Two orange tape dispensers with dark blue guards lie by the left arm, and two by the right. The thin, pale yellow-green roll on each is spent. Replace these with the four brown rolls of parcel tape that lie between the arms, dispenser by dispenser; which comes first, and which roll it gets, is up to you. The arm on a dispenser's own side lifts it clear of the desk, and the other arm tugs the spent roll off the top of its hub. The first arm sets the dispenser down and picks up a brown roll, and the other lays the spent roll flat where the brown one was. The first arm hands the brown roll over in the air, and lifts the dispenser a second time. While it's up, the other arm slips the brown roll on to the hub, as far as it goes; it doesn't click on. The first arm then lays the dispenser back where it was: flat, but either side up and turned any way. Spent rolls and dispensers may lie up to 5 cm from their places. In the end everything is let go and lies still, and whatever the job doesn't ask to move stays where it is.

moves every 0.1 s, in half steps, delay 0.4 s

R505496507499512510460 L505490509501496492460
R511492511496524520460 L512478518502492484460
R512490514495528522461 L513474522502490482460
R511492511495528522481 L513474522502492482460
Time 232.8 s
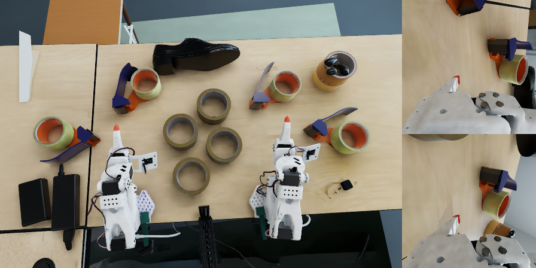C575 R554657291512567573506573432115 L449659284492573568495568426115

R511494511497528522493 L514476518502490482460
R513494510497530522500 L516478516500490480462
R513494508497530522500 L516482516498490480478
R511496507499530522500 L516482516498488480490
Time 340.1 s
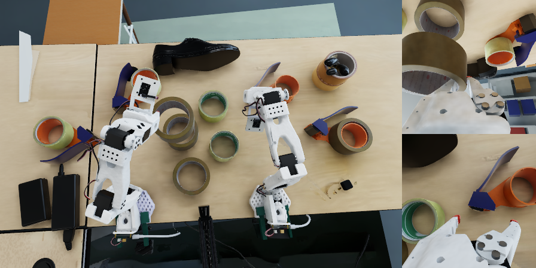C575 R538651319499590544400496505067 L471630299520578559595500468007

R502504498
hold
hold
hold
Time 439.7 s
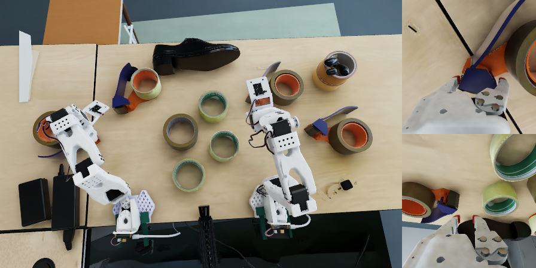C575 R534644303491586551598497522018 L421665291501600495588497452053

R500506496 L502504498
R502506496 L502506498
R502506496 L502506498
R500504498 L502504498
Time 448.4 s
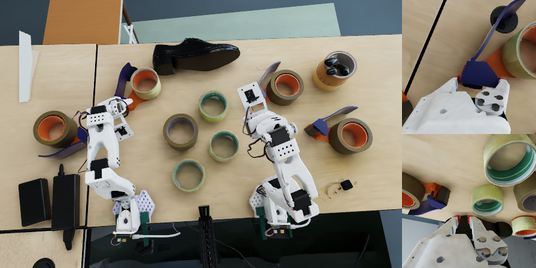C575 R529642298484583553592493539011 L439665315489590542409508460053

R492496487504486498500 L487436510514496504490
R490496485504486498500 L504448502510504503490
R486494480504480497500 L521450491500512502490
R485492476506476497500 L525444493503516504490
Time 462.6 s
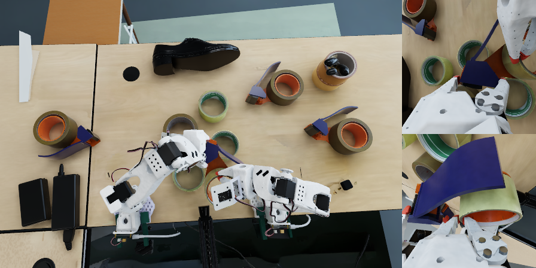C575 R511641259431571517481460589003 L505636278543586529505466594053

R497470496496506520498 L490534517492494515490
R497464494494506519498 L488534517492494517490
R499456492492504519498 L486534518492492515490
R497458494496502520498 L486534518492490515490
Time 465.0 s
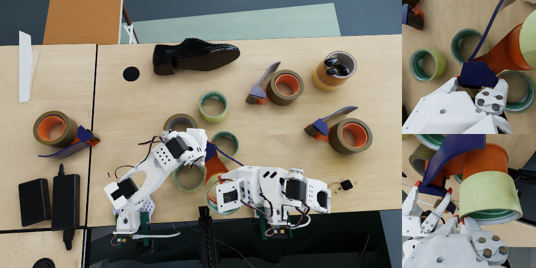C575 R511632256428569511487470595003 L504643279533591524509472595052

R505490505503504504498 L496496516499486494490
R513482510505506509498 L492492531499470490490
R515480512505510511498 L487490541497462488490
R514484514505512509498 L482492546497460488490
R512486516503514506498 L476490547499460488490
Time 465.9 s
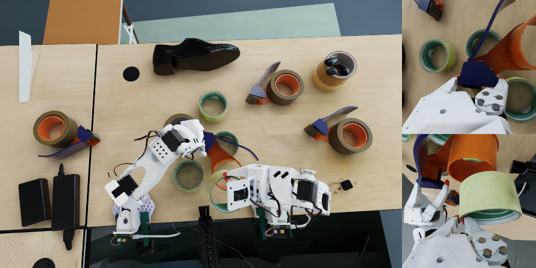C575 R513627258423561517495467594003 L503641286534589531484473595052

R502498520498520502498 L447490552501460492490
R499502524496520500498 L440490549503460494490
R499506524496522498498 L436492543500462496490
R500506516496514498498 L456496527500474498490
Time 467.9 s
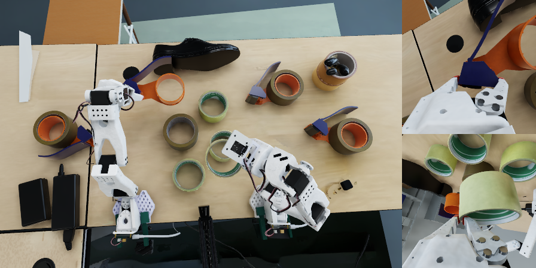C575 R515628277441561552551479583003 L452640317496586550408477532052

R516522536490528499498 L461510505501472492490
R518522536490530501498 L467504506505466491490
R522522535490530501498 L477504505505468489490
R524522535490530501498 L483506504504468486490
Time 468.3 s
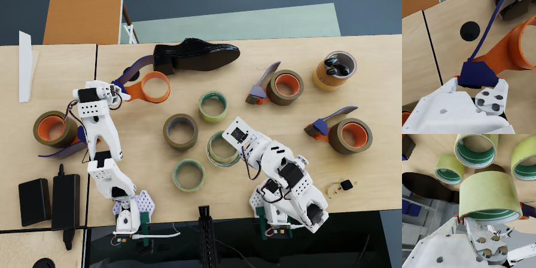C575 R517631283449563558565483574003 L442644317490589544405479522052

R526522533490530501498 L490512499498468486490
R526524531490530501498 L493518495494470485490
R529524530490530501498 L501530490488476486490
R531524530490530503498 L512542487481484488490
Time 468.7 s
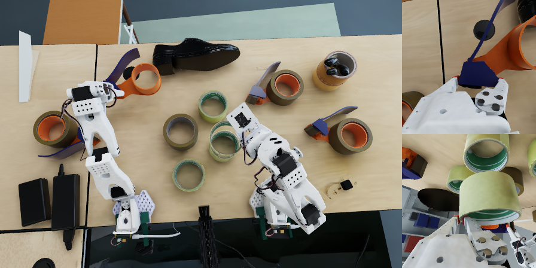C575 R521635290461568563579489561003 L438646318488590543401486501052

R529522524492526501498 L507548491487492492490
R524518517494520501498 L498542496
R520514515494516501498 L497534496
R517514512494514499498 L498528496
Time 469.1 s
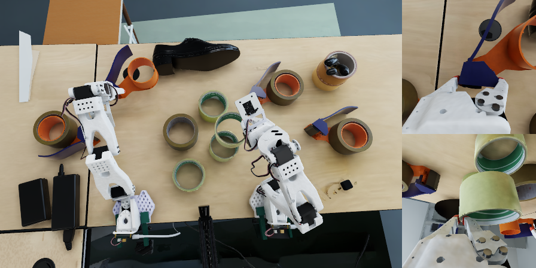C575 R526639296473571565590494544003 L437650318489593536402495483052

R511510507496508500498 L498514498
R513510508498510500498 L498510498
R515510508496512502498 L498510496
R515512508496512502498 L498510496
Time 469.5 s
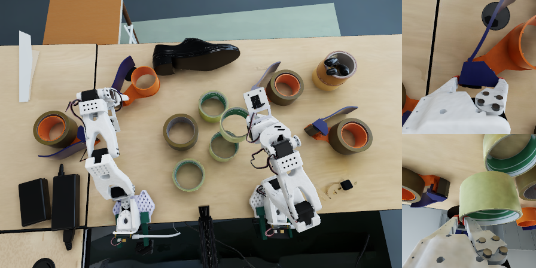C575 R530642299480573565595497533003 L437660317490594532402496481052

R515512508496512502498 L498510498
R517512508496512500498 L498512498
R517512508496512500498 L498510498
R511508505496508500498 L498506498
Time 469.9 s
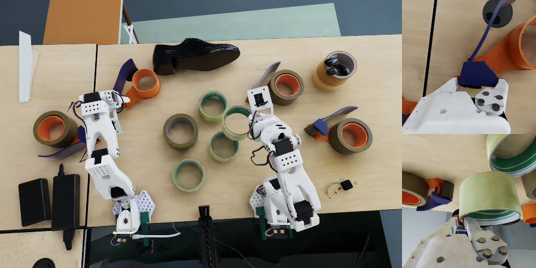C575 R532643301483573566596499527003 L437663317490594532402497481052

R506506503
R504504502
R504502500
R504502500
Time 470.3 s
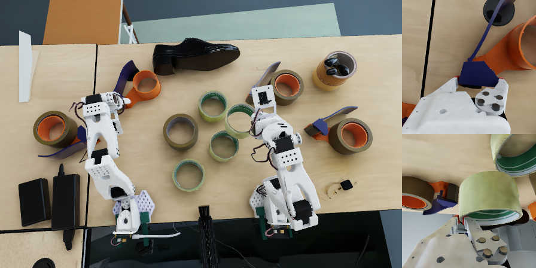C575 R534645302486574565598500521003 L437665317490594532402497481052

R504502500
R504502500
hold
hold
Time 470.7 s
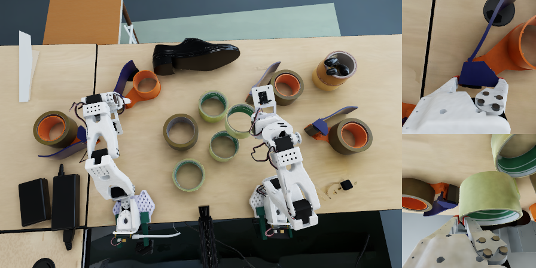C575 R534645302487575565598500521003 L437665317490594532402497480052

hold
L489498495498498500517
L479496489498496502517
L487490490498498502515
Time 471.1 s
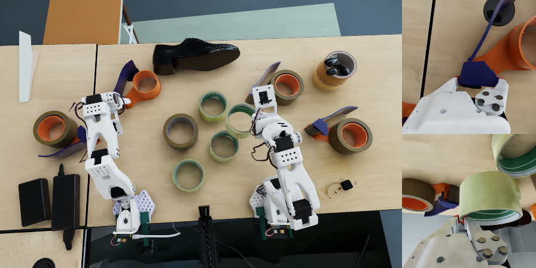C575 R534645302487575565598500520003 L437665317490594532402497480052

L495494489
L504470482
L505444476
L525444479500508500500
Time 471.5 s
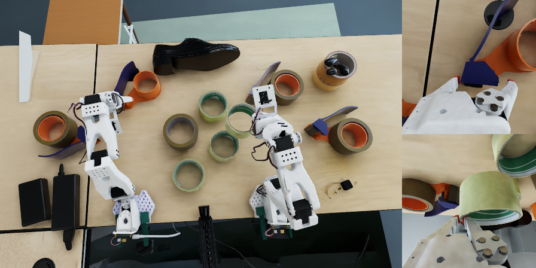C575 R535645302487575565598500520003 L436663317489593535402497479065

L541460479496514500500
L557476481494520497500
L568486486494526497500
L572496485494528499500
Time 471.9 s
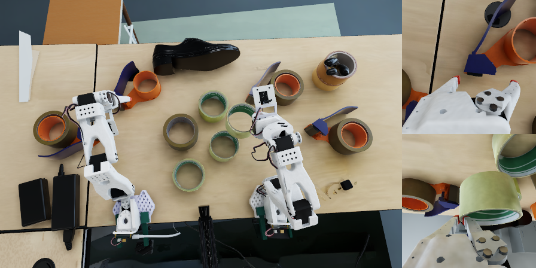C575 R535645302487575565598500520003 L437654314489594534402496479067

L573502483492528499500
L548508486492520499500
L546512483492520499500
L561514479494526499500
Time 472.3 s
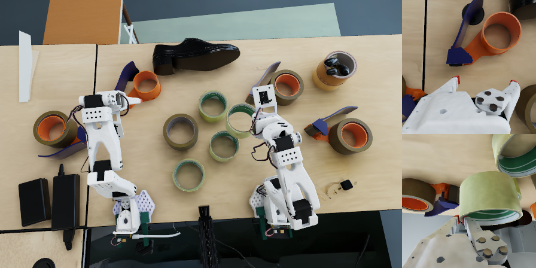C575 R535645302487575565598500520003 L448648311494593536400497493067

L557512481494524499500
L553514478494524501500
L560516471492528501500
L552516474494524501500
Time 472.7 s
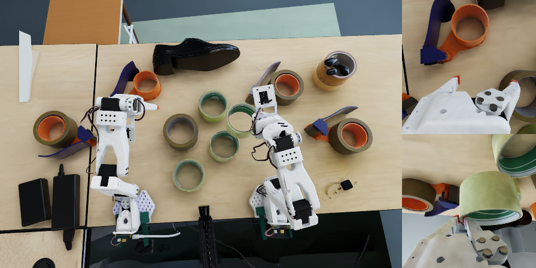C575 R535645302487575565598500520003 L460648308501594535401497510067

L548518472494524501500
L555520462494528501500
L546516467494524501500
L540518467494524503500
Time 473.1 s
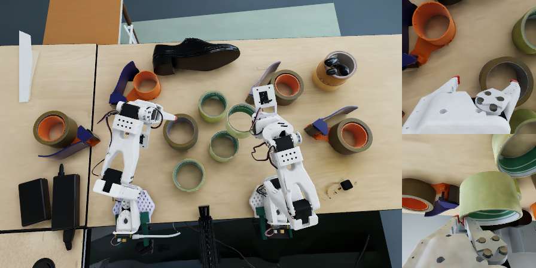C575 R535645302487575565598500520003 L472649304508594532404498528067

L543520463494524501500
L539520462494522501500
L519512476496514503500
L515512480496512503500
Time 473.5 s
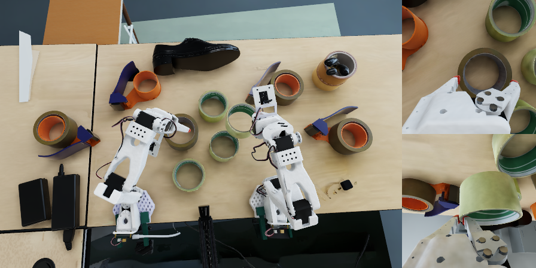C575 R535645302487575565598500520003 L482651298514595530410499544067

L517514476496512503500
L515514476496512503500
L510512481496510503500
L510512483496510503500
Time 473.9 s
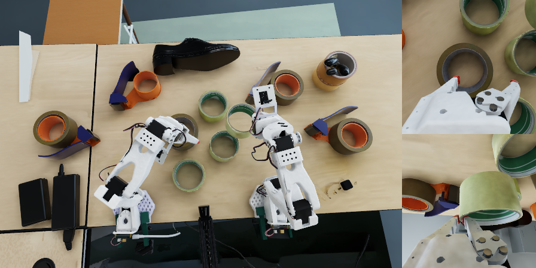C575 R535645302487575565598500520003 L488653292518595527417500555067

L510512485496508503500
L510510485496508503500
L508510485496508503500
L506512485496506503500
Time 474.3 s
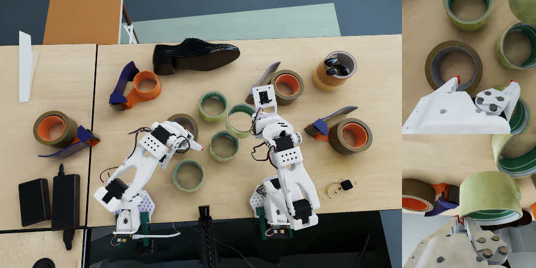C575 R535645302487575565598500520003 L491654289520595525421500561067

L503510490496504503500
L501508494
L500506496
L498506496
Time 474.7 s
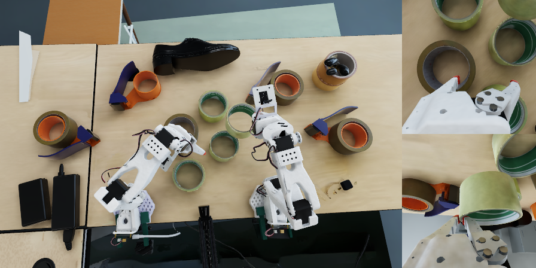C575 R535645302487575565598500520003 L493654286521595523424500565067

L498508496
L500506496
L500504498
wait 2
L502512498500502502460
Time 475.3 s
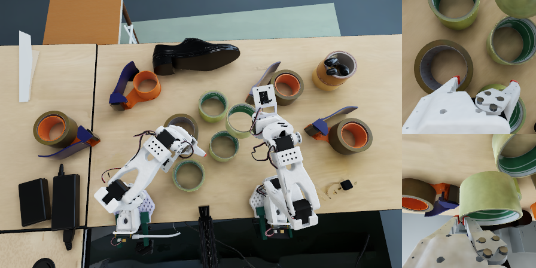C575 R535645302487575565598500520003 L494654286521595523424501566067

L506522497498504502460
L506530501498502502466
L505530505500500500485
L503520504500500500495
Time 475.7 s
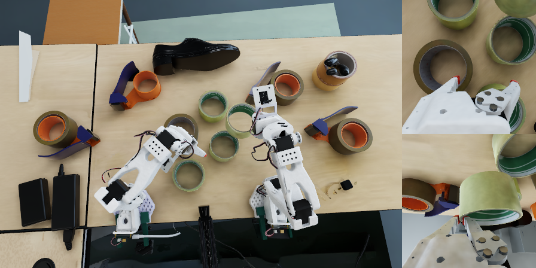C575 R535645302487575565598500520003 L494655286521595523425501566062

L502516502
L502516502
L502518502
L502518502
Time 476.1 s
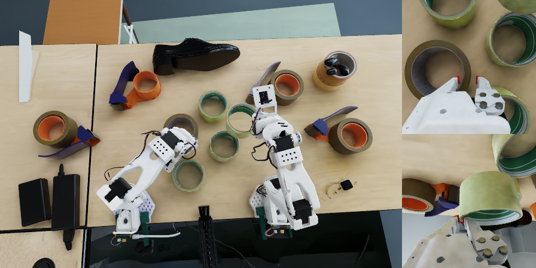C575 R535645302487575565598500520003 L495660286520595522426501567023

L502516502
L502516502
L502512502
L500506502
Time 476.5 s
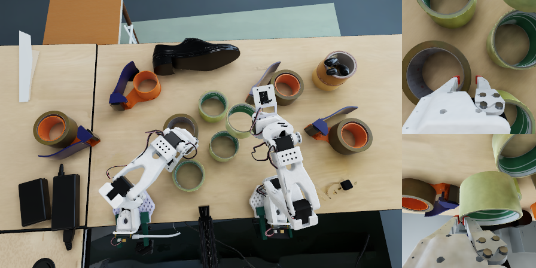C575 R535645302487575565598500520003 L496663287520595522426501567022

hold
hold
hold
hold
